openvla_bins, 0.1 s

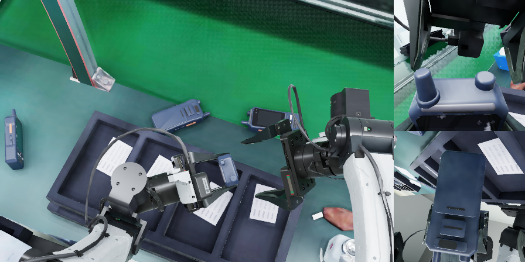R 105 65 789, -78 16 60, 25 96 8, 97. L 53 72 808, 95 -27 14, 28 96 -8, 54. Camera 949, 0 -41 -91

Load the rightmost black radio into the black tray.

134 125 130 147 129 114 254 118 123 131 116 120 122 89
